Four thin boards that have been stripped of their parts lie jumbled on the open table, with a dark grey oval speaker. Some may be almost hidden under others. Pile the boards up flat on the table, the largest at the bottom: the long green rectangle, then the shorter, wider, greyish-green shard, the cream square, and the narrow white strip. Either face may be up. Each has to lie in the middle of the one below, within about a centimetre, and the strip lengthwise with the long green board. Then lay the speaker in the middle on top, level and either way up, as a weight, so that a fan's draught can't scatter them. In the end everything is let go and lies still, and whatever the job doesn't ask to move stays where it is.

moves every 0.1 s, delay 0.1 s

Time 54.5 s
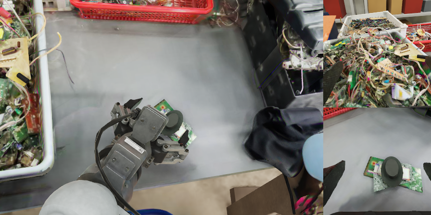C566 R528681323546556569583501444100e566639215 L443646309507525597600498494101e435642146

done
